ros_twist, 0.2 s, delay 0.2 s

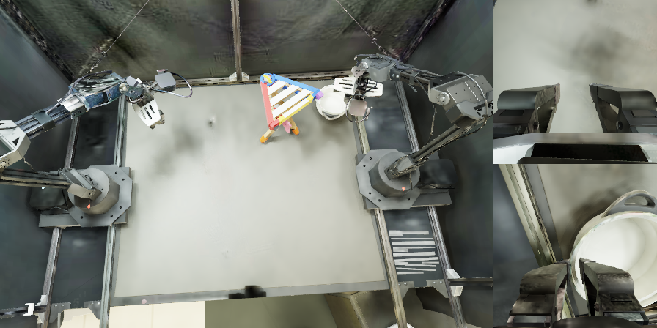R 281 -381 53, 1 0 -100, 23 97 0, 8. L 213 257 147, 11 -23 -97, -89 -46 1, 30. Camera -283 1 1022, 34 -1 -94, -5 -100 -1

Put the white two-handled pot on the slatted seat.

right_twist: {linear: {x: -0.002, y: -0.005, z: 0.121}, angular: {x: -0.01, y: -0.02, z: -0.01}}
right_gripper: {position: 0.000}
left_twist: {linear: {x: 0.000, y: 0.000, z: 0.000}, angular: {x: 0.00, y: 0.00, z: 0.00}}
left_gripper: {position: 0.030}
